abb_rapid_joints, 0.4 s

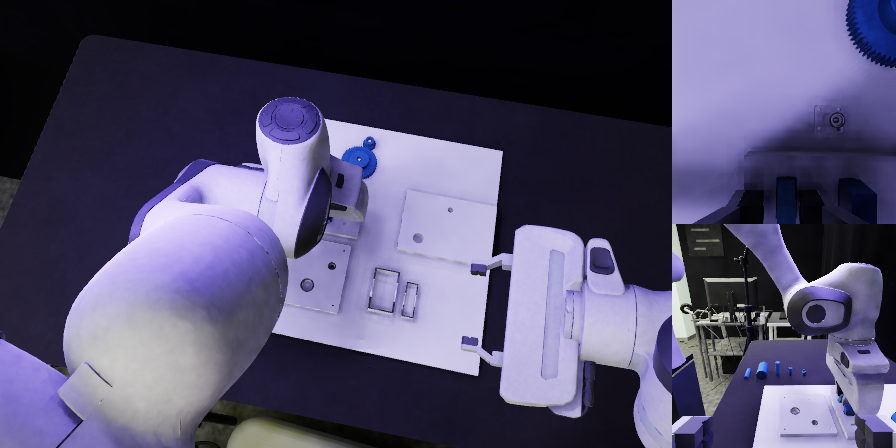R joints -94 63 78 -141 11 134 -67, 449 -185 210, -1 95 -31, 100 1 0, 77. L joints -41 44 23 -109 -31 148 46, 586 67 30, 1 0 -100, 3 -100 0, 19. Camera 305 -50 807, 33 7 -94, 22 -98 0
T_ROB_R: MoveAbsJ [-93.9,63.1,77.6,-141.3,10.9,134.4,-67.2], vmax, fine, tool0;
T_ROB_R: g_MoveTo 77.4;
T_ROB_L: MoveAbsJ [-41.5,44.3,23.4,-109.4,-30.6,147.7,45.8], vmax, fine, tool0;
T_ROB_L: g_MoveTo 19.2;

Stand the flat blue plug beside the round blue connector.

T_ROB_R: g_MoveTo 77.9;
T_ROB_L: MoveAbsJ [-41.2,44.4,23.4,-108.9,-30.9,147.0,46.5], vmax, fine, tool0;
T_ROB_L: g_MoveTo 0.0;
